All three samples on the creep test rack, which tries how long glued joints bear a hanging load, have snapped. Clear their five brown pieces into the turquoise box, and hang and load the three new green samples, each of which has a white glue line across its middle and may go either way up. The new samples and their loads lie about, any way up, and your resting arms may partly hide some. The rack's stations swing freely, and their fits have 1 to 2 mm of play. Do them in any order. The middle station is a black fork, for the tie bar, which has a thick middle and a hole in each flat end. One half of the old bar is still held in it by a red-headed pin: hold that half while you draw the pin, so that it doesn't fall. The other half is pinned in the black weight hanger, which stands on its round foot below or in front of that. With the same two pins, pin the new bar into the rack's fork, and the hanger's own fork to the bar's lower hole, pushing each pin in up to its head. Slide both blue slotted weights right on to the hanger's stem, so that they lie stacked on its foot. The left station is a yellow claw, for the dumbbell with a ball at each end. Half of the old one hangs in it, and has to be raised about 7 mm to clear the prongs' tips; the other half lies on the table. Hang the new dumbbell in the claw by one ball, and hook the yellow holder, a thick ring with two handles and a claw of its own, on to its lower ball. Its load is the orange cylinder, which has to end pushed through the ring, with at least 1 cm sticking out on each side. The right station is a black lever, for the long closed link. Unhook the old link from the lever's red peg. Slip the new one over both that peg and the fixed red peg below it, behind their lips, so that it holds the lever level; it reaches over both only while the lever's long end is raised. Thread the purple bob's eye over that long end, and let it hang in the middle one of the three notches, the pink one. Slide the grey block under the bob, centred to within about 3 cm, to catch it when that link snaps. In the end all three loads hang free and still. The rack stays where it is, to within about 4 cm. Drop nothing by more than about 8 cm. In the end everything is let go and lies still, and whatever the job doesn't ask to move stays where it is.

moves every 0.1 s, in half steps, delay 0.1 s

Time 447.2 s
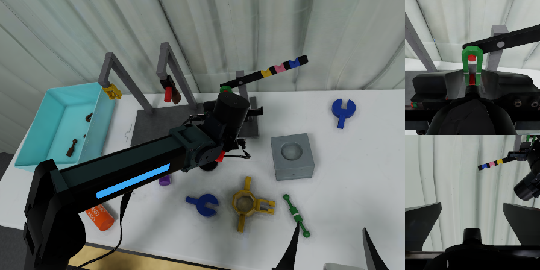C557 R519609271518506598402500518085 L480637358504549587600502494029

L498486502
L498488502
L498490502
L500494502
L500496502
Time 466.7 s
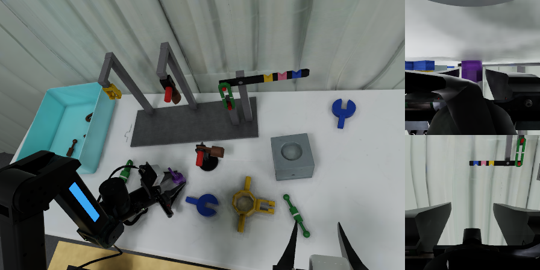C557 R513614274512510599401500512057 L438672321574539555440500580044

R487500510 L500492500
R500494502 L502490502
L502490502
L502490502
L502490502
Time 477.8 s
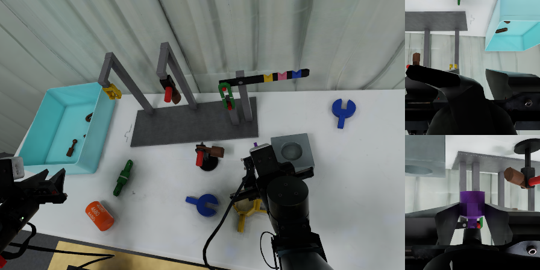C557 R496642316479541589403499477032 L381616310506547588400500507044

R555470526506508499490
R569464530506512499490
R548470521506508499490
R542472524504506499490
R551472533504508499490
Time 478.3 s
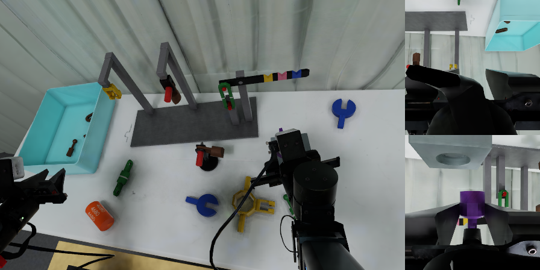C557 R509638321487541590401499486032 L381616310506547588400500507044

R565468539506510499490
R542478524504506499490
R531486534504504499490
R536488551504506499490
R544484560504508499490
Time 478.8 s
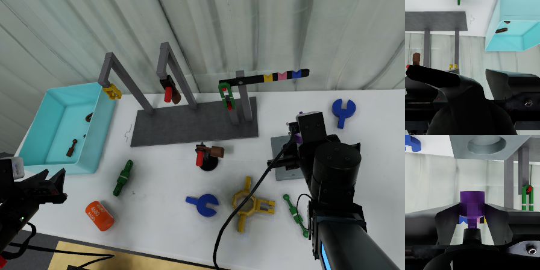C557 R520636328493541591400499493032 L381616310506547588400500507044

R546486564504510499490
R541492569504510499490
R537496571504510499490
R526494549504506499490
R523492547504506499490
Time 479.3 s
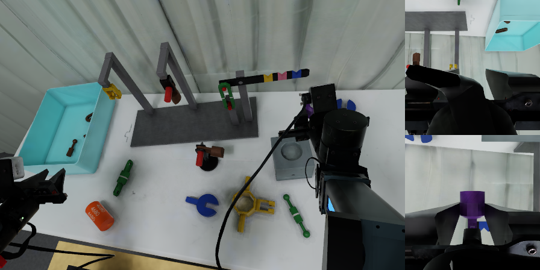C557 R530637344500541591400500500032 L381616310506547588400500507044

R522492551504506499490
R520490552504506499490
R516492542504506499490
R510490529
R504490526
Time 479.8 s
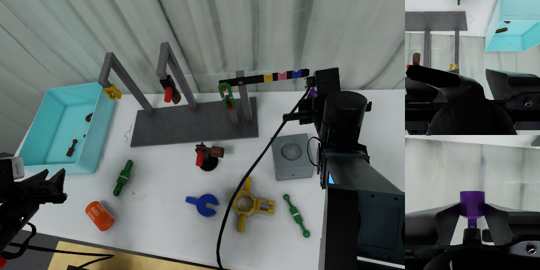C557 R534638353503541591400500504032 L381616310506547588400500507044

R500488526
R498488525504502499490
R497488523
R497488521
R498488516
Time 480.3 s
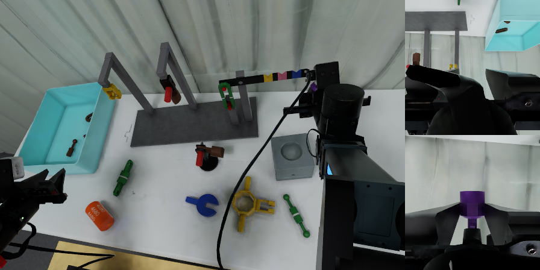C557 R535639357505541591400500505032 L381616310506547588400500507044

R494488513
R488486514
R492486511
R493486509
R497486507
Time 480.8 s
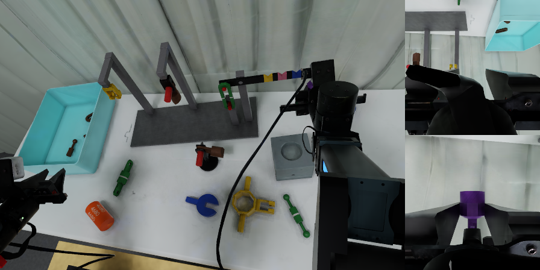C557 R533639359504541591400500505032 L381616310506547588400500507044

R499486506
R501486506
R501486506
R501488504
R500492502
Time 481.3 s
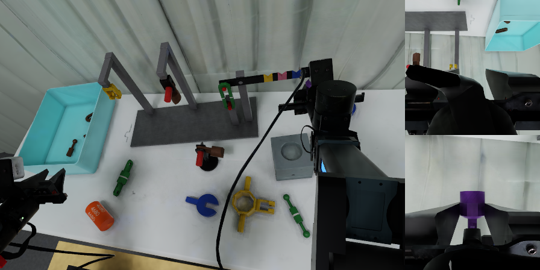C557 R533638359505540591400500505032 L381616310506547588400500507044

R500496500
hold
hold
hold
R498498498500502502490
R496498499
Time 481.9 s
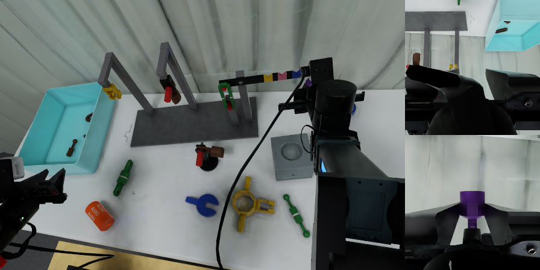C557 R533638359505540592400500505032 L381616310506547588400500507044

R494498499502504502490
R492500499
R486500500
R484500500
R490500500
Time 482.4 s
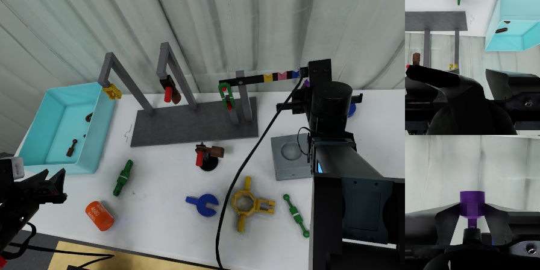C557 R531638359506539592400499507032 L381616310506547588400500507044

R490498500
R486498500
R488498500
R490500500
R486500500
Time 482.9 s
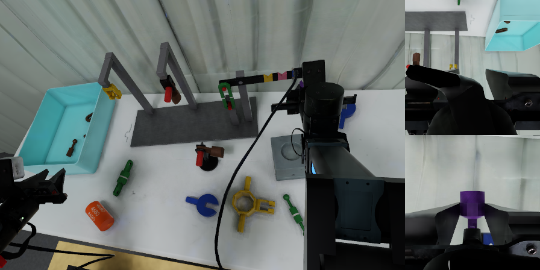C557 R529637359507539592400500508032 L381616310506547588400500507044

R484500500
R478500499
R474500500
R478502499
R482502501
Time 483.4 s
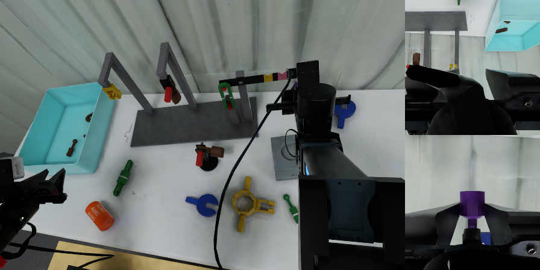C557 R526637360507538592400500508032 L381616310506547588400500507044

R484500500
R488500500
R488500500
R486500500
R486500500
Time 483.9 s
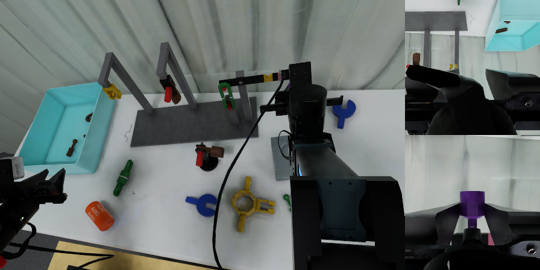C557 R522638360506539592400499507032 L381616310506547588400500507044

R486500500
R486500500
R488500500
R488500500
R486500500
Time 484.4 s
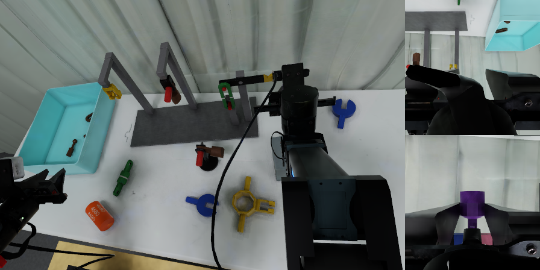C557 R519638360506539592400499507032 L381616310506547588400500507044

R486500500
R486500500
R488502500
R492506499
R496512499
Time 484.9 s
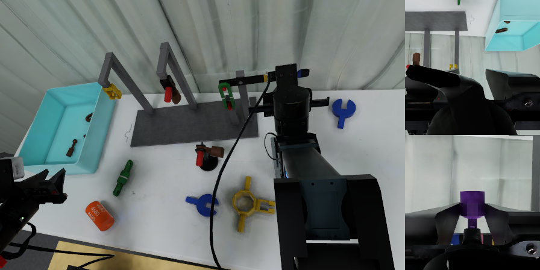C557 R516637360506538592400500507032 L381616310506547588400500507044

R500514498
R502516498
R500514498
R500512500
R502510500
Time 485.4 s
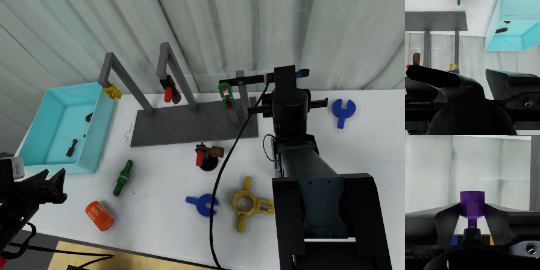C557 R515638360506538592400500507032 L381616310506547588400500507044

R500510498
R500508498
R502508500
R500508500
R500506500
hold
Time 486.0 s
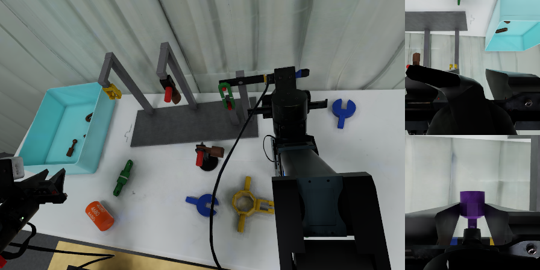C557 R515639360506538592400500507032 L381616310506547588400500507044

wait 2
R500500500500498500514
R502500500500498500514
R498500500500498500512
R498504498
R498504498
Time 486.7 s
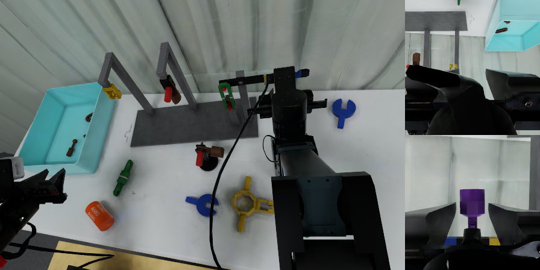C557 R515639360506538592400500507044 L381616310506547588400500507044

R498504498
R500504498
R499502494
R499500492
R499494482
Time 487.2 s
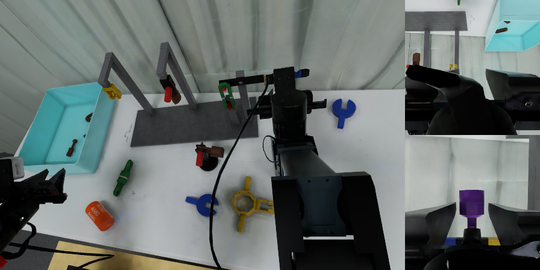C557 R515639360506538592400499506044 L381616310506547588400500507044

R498484476
R496480460
R496480446
R498488434500500500515
R499498429500500500515
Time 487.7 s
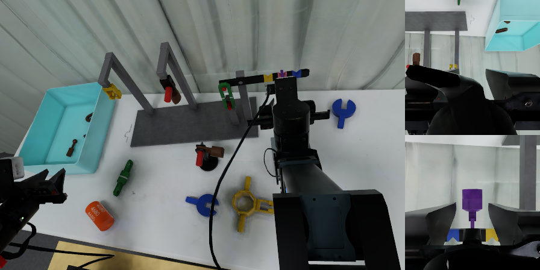C557 R514638350506540592400499506047 L381616310506547588400500507044

R499502441500500500508
R497508442500500500500
R499512438498498500500
R497516430
R500506458
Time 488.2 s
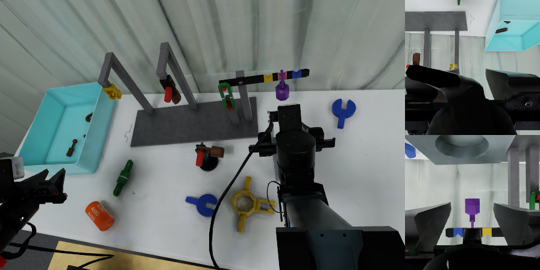C557 R513642334505543590400499506058 L381616310506547588400500507044

R502506457500498498500
R502510445
R499520429498498498500
R499510456
R502506457500500500500
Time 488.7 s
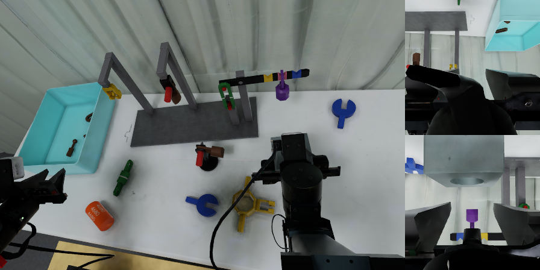C557 R513647321504546589400499504058 L381616310506547588400500507044

R502512447500500500500
R502524433496498499500
R504536445496496499500
R506544459494496499500
R506542471494496499500
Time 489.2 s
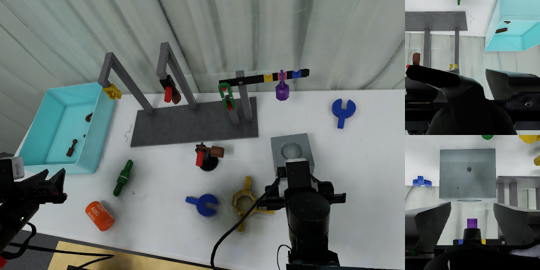C557 R513654308502550587400500503058 L381616310506547588400500507044

R504538485496496499500
R504534497496498499500
R505530503496498501500
R507524505498498500500
R504520501498498500500
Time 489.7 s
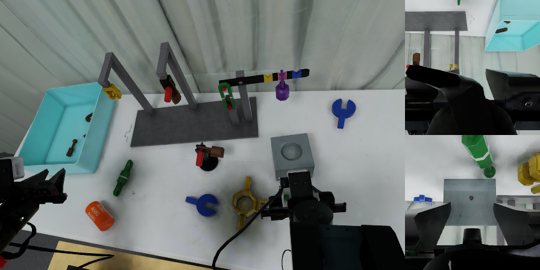C557 R514664305500555584400499501058 L381616310506547588400500507044

R502512500
R502510502498498498500
R505510503
R504514501
R504516497496498501500
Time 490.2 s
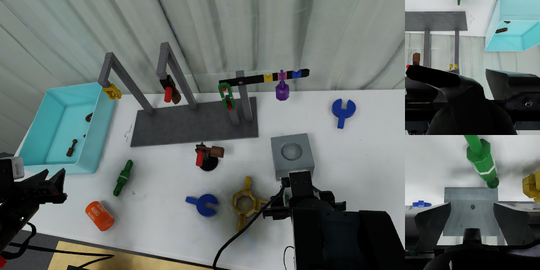C557 R515667306500556583400500500058 L381616310506547588400500507044

R502510500
R502504500
hold
hold
hold
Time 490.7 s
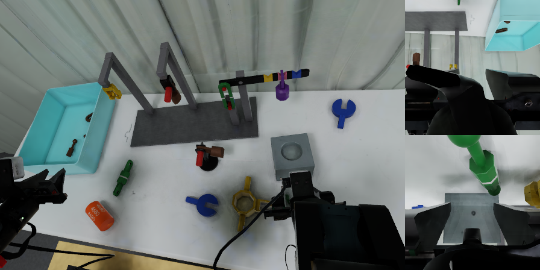C557 R515669307499557582400499499058 L381616310506547588400500507044

hold
R501502504
R500502510498502498500
R501504520
R502506526
R501506532
R501506532
R499506536
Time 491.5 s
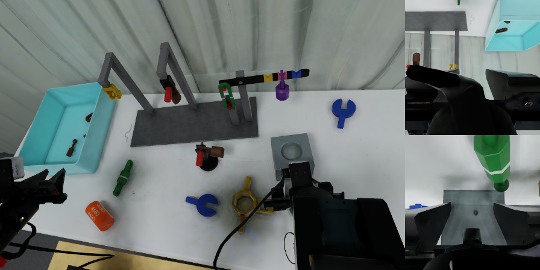C557 R516670313500558582400500499058 L381616310506547588400500507044

R498504541
R499502545
R499502547
R501504546
R499504547
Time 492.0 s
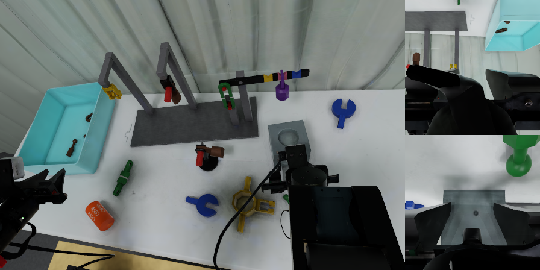C557 R515670323499557582400501499058 L381616310506547588400500507044

R499504547
R499504547
R499504547
R499504547
R499504545
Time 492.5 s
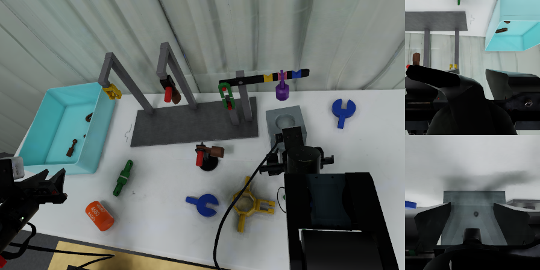C557 R515670335500558582400500499058 L381616310506547588400500507044

R500504538
R499504531
R500504524
R499504520
R498504516
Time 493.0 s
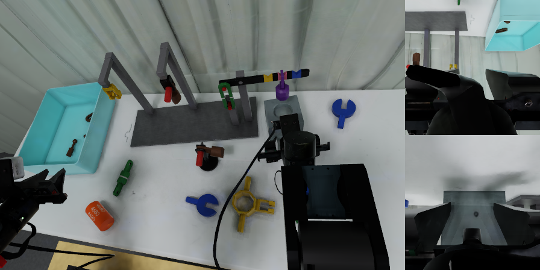C557 R515670343499558581400500499058 L381616310506547588400500507044

R498504516
R500502514
R500502512
R500502514
R500504510
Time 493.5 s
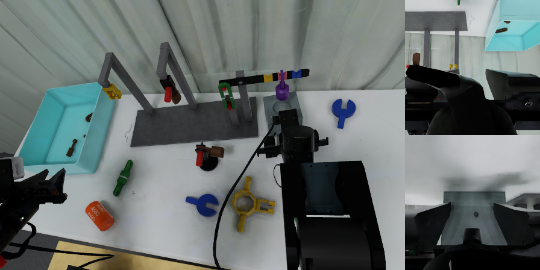C557 R515670346499558581400500499058 L381616310506547588400500507044

R499504504
hold
hold
hold
hold
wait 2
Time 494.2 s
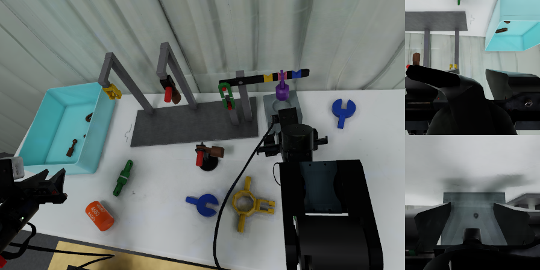C557 R515670347500558581400500500058 L381616310506547588400500507044

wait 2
R501496492 L503506504496500501507
R502494484 L503512506490500502507
R503482463 L507526509480504503500
R505468451 L510538513475506506500
R510454444506502499500 L510546513471508506500
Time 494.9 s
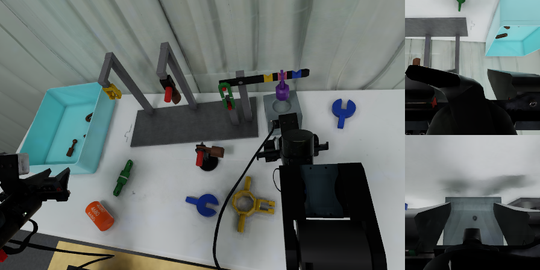C557 R515669340500560580400500500058 L382620312507556583400499508051

R518448443506506499500 L510546513469508507500
R519450451506506499500 L510538513475506506500
R519450453506508499500 L510538511475506506500
R522448448506508499500 L507538509475506506500
R524444446506508499500 L510538511475508506500
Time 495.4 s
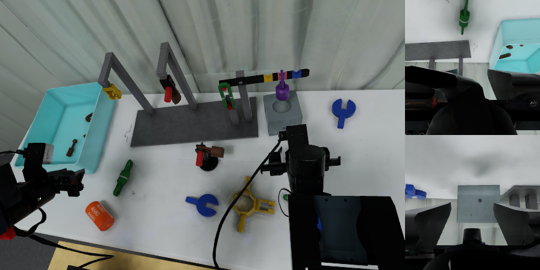C557 R518660328503558581400500504058 L384629315507572569401497512051

R519458465506506499500 L507526505483506505500
R517460465506506499500 L507526505483506505500
R519458453504508499500 L509532507479506505500
R524446446506510499500 L509540509473506506500
R518462461502506500500 L507528503481504505500
